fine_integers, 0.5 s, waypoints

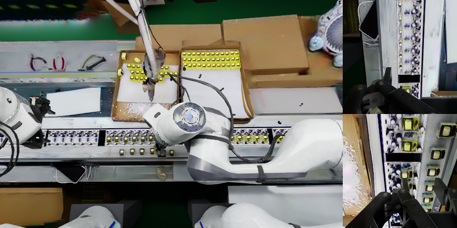R 309 5 44, 2 28 -96, -100 -1 -2, 42. L 333 348 153, 0 6 -100, 100 1 0, 88. Camera 191 -54 762, 29 1 -96, 0 -100 -1
30895,485,4355,-20676,20489,2750,4181,33337,34828,15254,-21833,-21951,-722,8822

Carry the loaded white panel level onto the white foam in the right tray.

33066,4133,2494,-19242,18856,5578,4177,33304,27901,9792,-21221,-21535,-1636,8840
